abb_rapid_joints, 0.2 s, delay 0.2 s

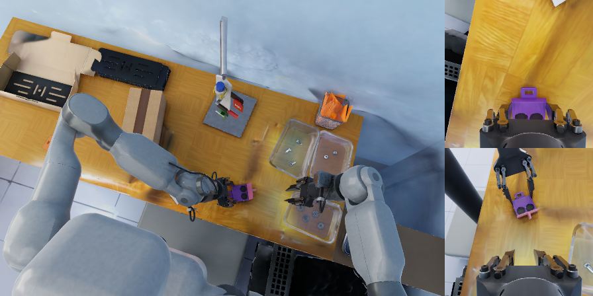R joints 45 8 -94 98 29 -3 -74, 355 -319 114, -12 45 -89, 99 13 -8, 34. L joints -16 -75 89 -108 79 -27 38, 323 -151 12, 20 -42 -88, 90 43 0, 58. Camera 123 -169 1282, 26 9 -96, 31 -95 0
T_ROB_R: MoveAbsJ [44.8,8.1,-93.8,97.5,29.2,-2.7,-74.2], vmax, fine, tool0;
T_ROB_R: g_MoveTo 34.4;
T_ROB_L: MoveAbsJ [-16.0,-75.5,88.8,-107.7,79.3,-26.5,37.7], vmax, fine, tool0;
T_ROB_L: g_MoveTo 57.9;

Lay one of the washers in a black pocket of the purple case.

T_ROB_R: MoveAbsJ [46.4,0.0,-94.8,106.6,14.3,-23.4,-68.1], vmax, fine, tool0;
T_ROB_R: g_MoveTo 35.2;
T_ROB_L: g_MoveTo 16.7;
